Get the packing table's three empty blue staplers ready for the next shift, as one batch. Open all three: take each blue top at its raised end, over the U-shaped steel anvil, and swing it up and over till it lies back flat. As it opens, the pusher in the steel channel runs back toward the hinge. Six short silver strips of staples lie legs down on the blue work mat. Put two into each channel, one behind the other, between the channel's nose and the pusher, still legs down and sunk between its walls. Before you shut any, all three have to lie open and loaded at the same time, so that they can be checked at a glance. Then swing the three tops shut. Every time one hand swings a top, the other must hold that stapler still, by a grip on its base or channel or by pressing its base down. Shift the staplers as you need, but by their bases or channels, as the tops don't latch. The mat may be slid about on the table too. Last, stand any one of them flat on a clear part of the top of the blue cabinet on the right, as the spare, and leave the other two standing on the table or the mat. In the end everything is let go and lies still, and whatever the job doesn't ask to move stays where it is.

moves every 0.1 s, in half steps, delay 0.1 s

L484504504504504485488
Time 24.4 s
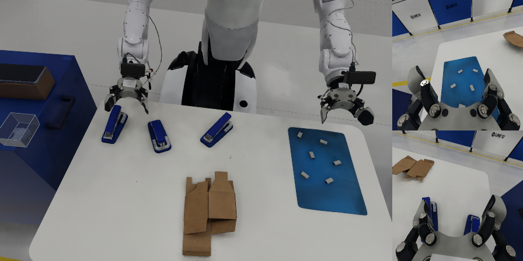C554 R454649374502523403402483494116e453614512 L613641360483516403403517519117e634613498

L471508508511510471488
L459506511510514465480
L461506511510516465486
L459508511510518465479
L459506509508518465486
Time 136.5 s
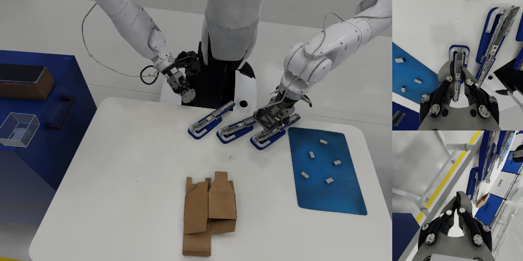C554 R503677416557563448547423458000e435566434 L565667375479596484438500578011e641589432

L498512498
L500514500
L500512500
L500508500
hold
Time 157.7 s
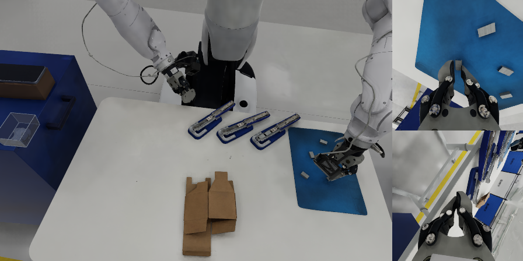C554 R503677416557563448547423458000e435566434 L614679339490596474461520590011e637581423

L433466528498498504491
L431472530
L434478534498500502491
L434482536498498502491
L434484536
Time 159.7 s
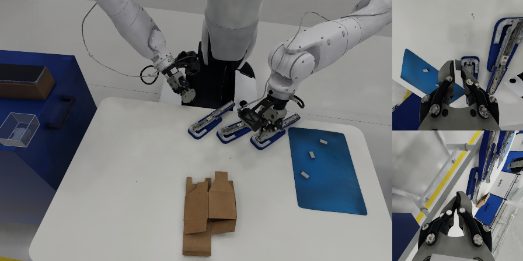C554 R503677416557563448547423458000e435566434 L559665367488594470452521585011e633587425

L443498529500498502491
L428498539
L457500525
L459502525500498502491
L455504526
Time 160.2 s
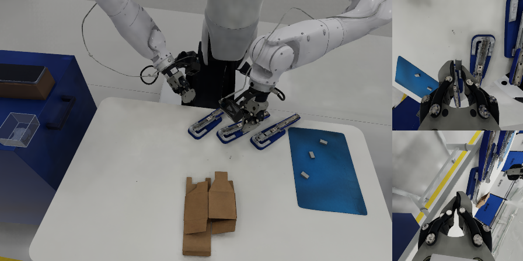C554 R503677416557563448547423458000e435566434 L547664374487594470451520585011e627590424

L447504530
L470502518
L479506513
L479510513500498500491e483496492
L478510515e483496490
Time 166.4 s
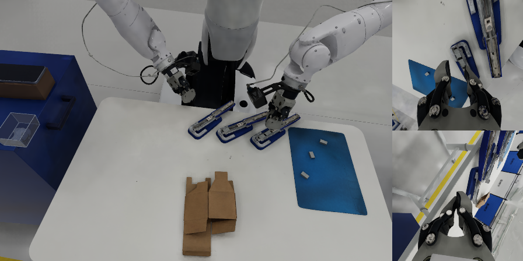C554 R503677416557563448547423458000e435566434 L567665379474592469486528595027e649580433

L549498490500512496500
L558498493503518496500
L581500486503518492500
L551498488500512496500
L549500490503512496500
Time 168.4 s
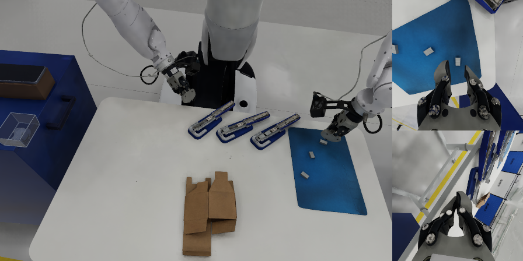C554 R503677416557563448547423458000e435566434 L619672375481598508543501590027e654565431

L502510496e483484478
L503512496500504498500
L502510498
L500506498
Le493494493
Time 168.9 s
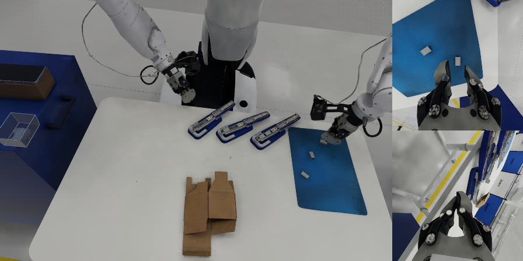C554 R503677416557563448547423458000e435566434 L620675375481598509544500590027e651564428

Le495494493
L498498496
L498496496
L496496497
L498498498
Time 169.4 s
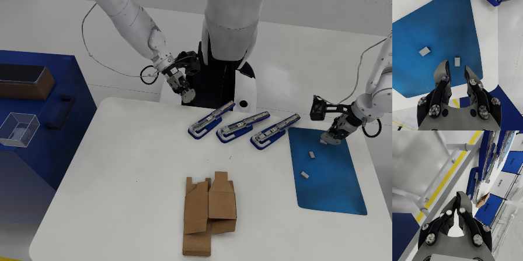C554 R503677416557563448547423458000e435566434 L620675375482598509544500590027e651563427

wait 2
L500508496
L502516496
L504524500
L504526503
L502522504e482498484
L500518504e482494484
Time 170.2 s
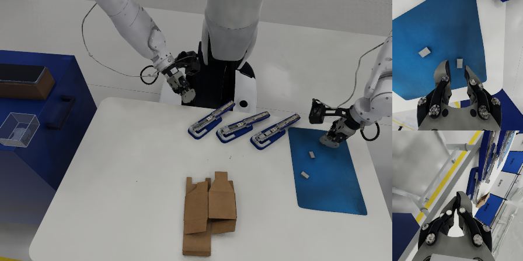C554 R503677416557563448547423458000e435566434 L619678374481598509544501590027e649565426

L506512501
L504508500
L502504500
L500504504
L500504504e491494493
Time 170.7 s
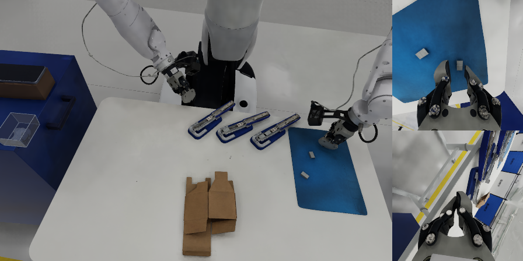C554 R503677416557563448547423458000e435566434 L619681374481598509544501590027e646564424

L500504504e491494493
L502502500502500498473
L500500498500500500473
L500502500500500500485
L500502504500500500491
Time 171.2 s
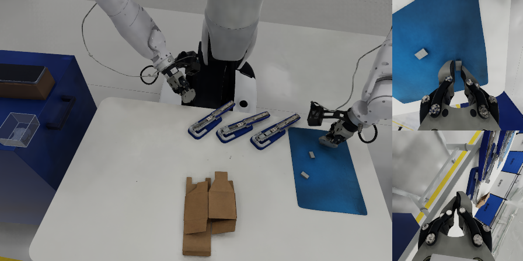C554 R503677416557563448547423458000e435566434 L620681374482598509545500590010e645564423

L500500502500500500491
L500500502500500500491
L502486500
L500470500
L480460498492488503491
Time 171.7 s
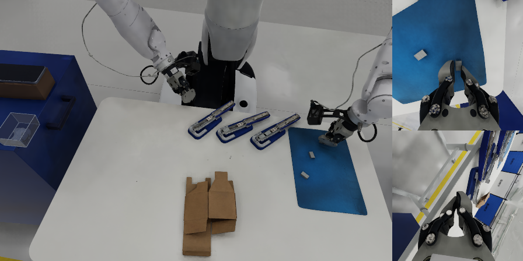C554 R503677416557563448547423458000e435566434 L619680375481598510545500589010e646563423

L456458501487478506491
L434464508487476510491
L424470507487478512491e522484519
L438478507489482509491e511486511
L443482509491482507491
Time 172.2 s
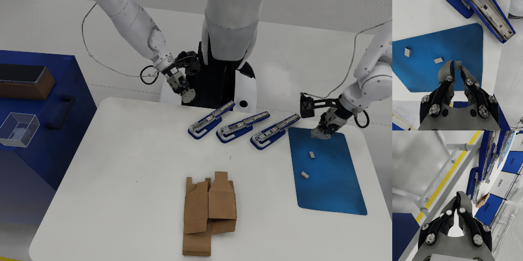C554 R503677416557563448547423458000e435566434 L607672375475597496527511596010e653558429

L438484507491478507491
L435484510493480509491
L433486512495480509491
L431488512495478507491
L427488513497480508491
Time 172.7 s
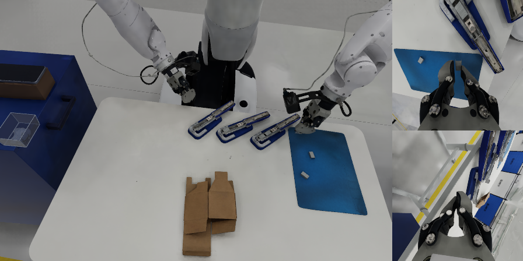C554 R503677416557563448547423458000e435566434 L592668377472595484506519598010e654559430

L423490515501480508491e489526493
L425490513501480506491e485528490
L419490514501480508491
L421492513505480505491
L423494513509478505491
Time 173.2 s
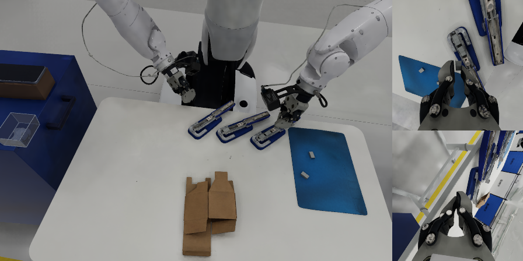C554 R503677416557563448547423458000e435566434 L576666379470593478488519597010e651563427

L423494511507480505491
L425496511508480503491
L425498513512478501491
L431498510510480501491e453534479
L434500508510484501491e454536485
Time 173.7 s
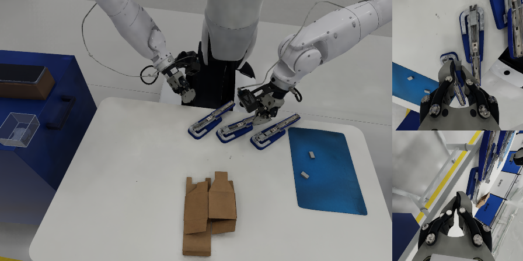C554 R503677416557563448547423458000e435566434 L556665383472594480467510594010e639569420

L443504509510484501491
L450504506508486499491
L472504503506492499491
L478506503504492500491
L480510500504492500491
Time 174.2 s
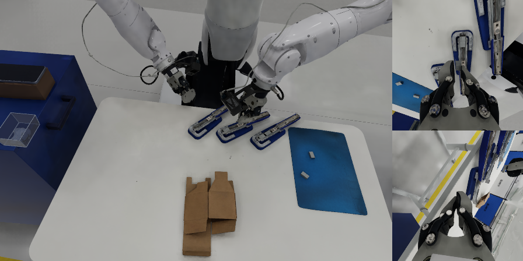C554 R503677416557563448547423458000e435566434 L545666384475595484456503590010e630574417

L476510505506494499491
L484508502504494500491
L486504502504494500491
L492508501
L496512498
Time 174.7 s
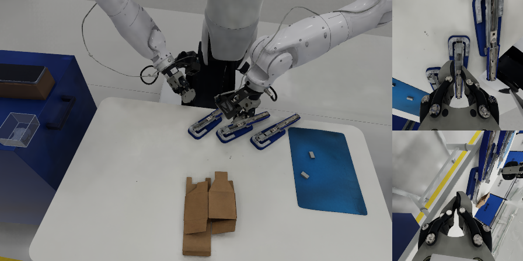C554 R503677416557563448547423458000e435566434 L540668385476596486452500588010e625577416

L500516500
L498514500
L500508500
hold
hold
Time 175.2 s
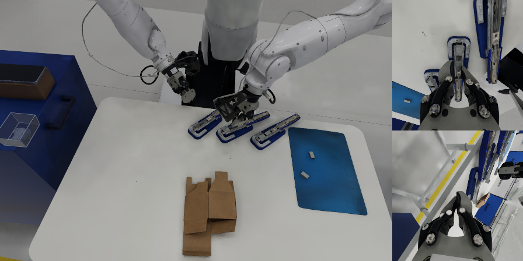C554 R503677416557563448547423458000e435566434 L540670385476596487451500587010e624578416

hold
L500504502500504500491
L502506504500508500491
L502508502
L502508500
L502510498
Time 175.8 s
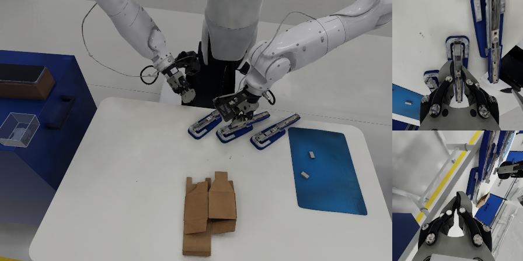C554 R503677416557563448547423458000e435566434 L540671385475596488455500589010e624578416

L500510500
L500510500
L498508502
L498508502
L500506500
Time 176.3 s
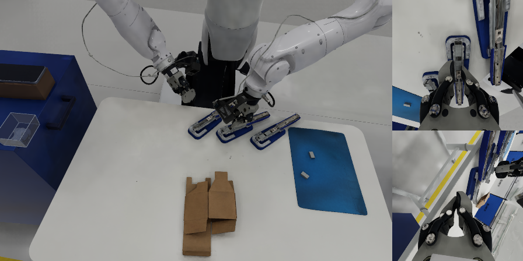C554 R503677416557563448547423458000e435566434 L540674385475596487454500589010e624579416

L500506500
hold
hold
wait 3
L500500500500500500514
L500500500500500500507
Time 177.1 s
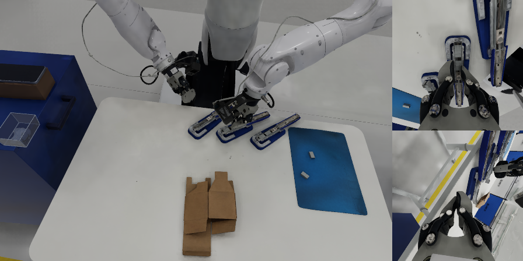C554 R503677416557563448547423458000e435566434 L540675385475596488455500589011e623579416

L500500500500500500505
hold
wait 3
L500484500
L500468500
L521458489502486500500
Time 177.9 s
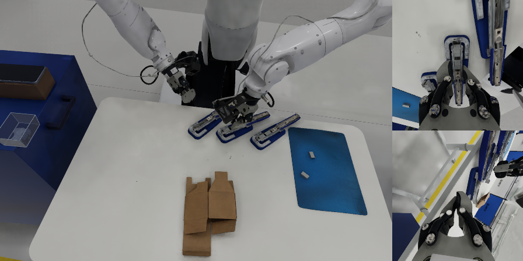C554 R503677416557563448547423458000e435566434 L540673386475596488455500589018e624579416

L544458479504474498500
L563470472503468496505
L565478472504466498505
L548488480504476498500
L550490480504476498500
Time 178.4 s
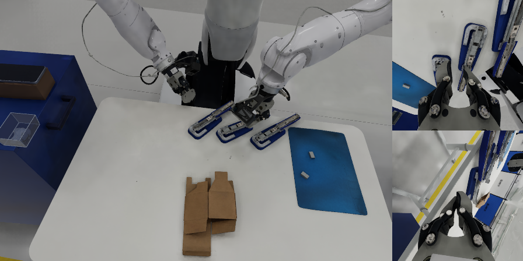C554 R503677416557563448547423458000e435566434 L552667381481597486436498577022e632575418

L562492479504470498500e537504522
L554494479502476498500e533506520
L548498484502476500506
L560498481502470500506
L554498481502476500500
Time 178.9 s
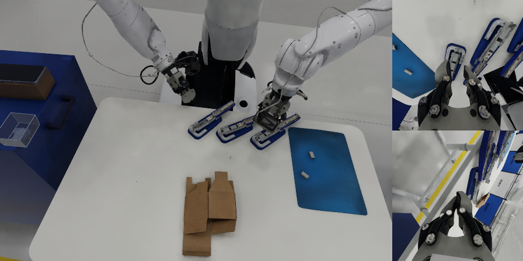C554 R503677416557563448547423458000e435566434 L563665377485598485422498563024e638576421

L550500482502476498500
L560500479502470498500
L552500480502476498500
L554502479500476500500
L560504479500470500500
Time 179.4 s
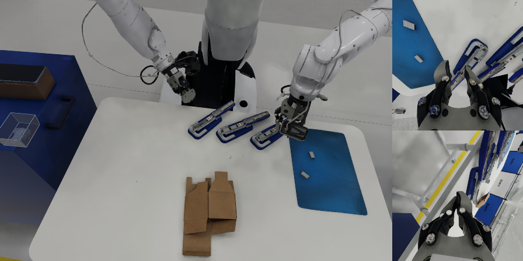C554 R503677416557563448547423458000e435566434 L577666372491598483410499543027e643575425

L556504481500474498500
L552504482500474500500
L560508479500470500500e515514520
L554508481500476498500e512514517
L547510486500476500500
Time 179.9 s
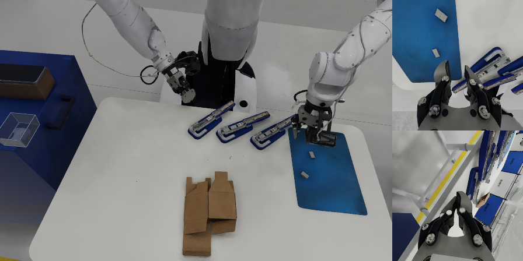C554 R503677416557563448547423458000e435566434 L592667367496598481402500519027e648576429

L546510484500476500500
L552512482500476498500
L529506490500486500500
L521508493500488500500
L521512493498488500500
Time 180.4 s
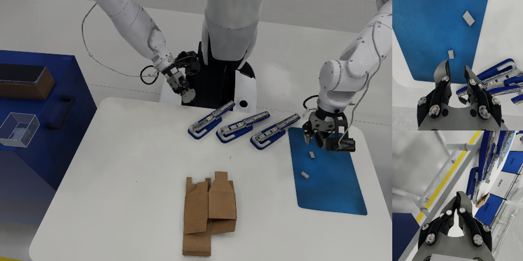C554 R503677416557563448547423458000e435566434 L601670364500598480400500503027e649578431

L521512493498488500500
L516510496500490500500
L515506494500492500500
L508510497
L502512498500496500500
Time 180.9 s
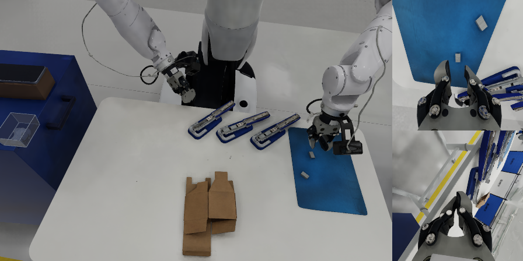C554 R503677416557563448547423458000e435566434 L605672362501598479400500495027e649579432

L498514500
L498512500
L500508500
hold
hold
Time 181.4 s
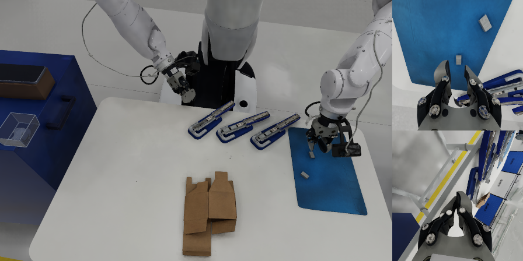C554 R503677416557563448547423458000e435566434 L606675362502598479400501493027e648581432

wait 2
L498506498
L500514498
L500522500
L502522502
L500518502
